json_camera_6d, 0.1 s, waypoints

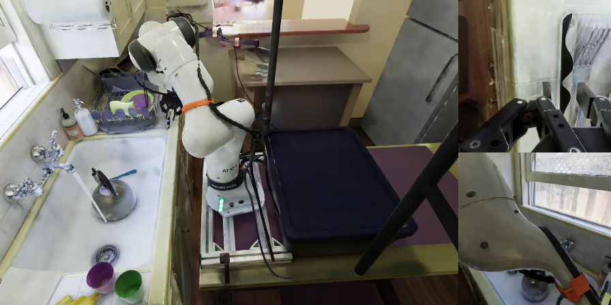R -330 -197 1448, -29 73 62, -95 -16 -25, 35. Camera 862, 0 -74 -67
{"arm": {"position": [-0.330, -0.197, 1.448], "rotation": [0.083, 0.665, -0.742, -0.954, -0.162, -0.251], "gripper": 0.035}}

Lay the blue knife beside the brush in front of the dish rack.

{"arm": {"position": [-0.322, -0.215, 1.427], "rotation": [0.089, 0.667, -0.740, -0.954, -0.156, -0.256], "gripper": 0.034}}
